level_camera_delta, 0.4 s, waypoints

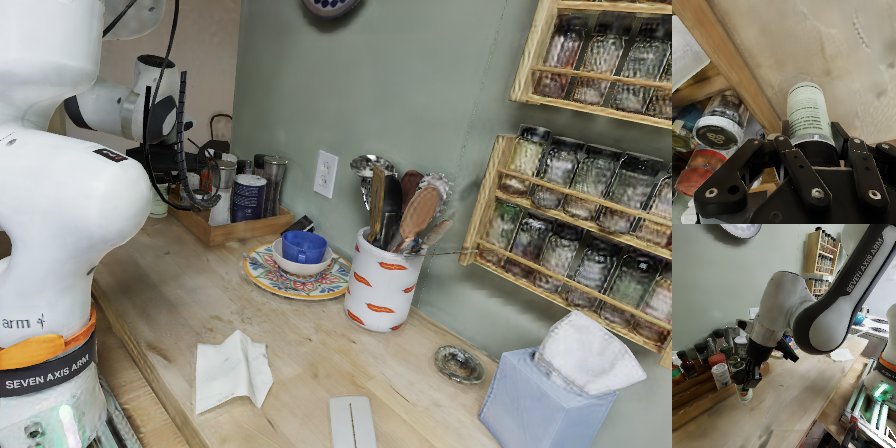R -382 390 1010, -12 92 38, -94 1 -33, 46. Camera 495, 7 37 93, 98 -17 0

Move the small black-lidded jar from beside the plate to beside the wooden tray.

R462507553500507501460
